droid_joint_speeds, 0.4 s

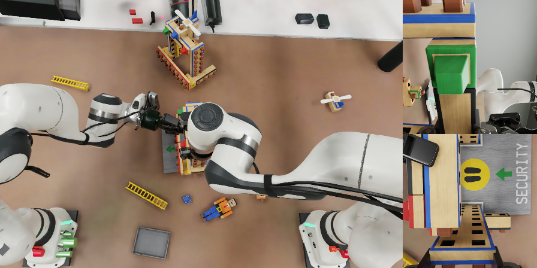R joints 58 2 8 -120 -4 124 61, 232 -34 250, 7 1 -100, 12 -99 0, 64. L joints -36 21 2 -131 -107 99 63, 333 12 245, -27 -96 0, 1 0 100, 32. Camera -12 -4 1117, 35 -4 -93, 0 -100 4

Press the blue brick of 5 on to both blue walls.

[0.00, 0.01, -0.02, 0.02, 0.03, -0.01, -0.03, 0.73, 0.00, 0.00, 0.00, 0.00, 0.00, 0.00, 0.00, 1.00]
